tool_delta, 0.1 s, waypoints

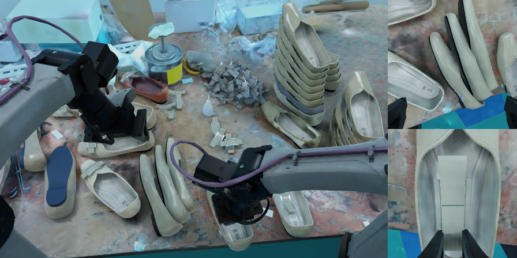R 94 659 274, -2 99 13, 97 -1 25, 15. L -156 515 401, 29 95 13, 96 -27 -10, 89. Camera 728, 0 77 64, 100 0 0

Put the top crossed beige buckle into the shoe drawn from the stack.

R493501519500499502496 L500500500501500500501
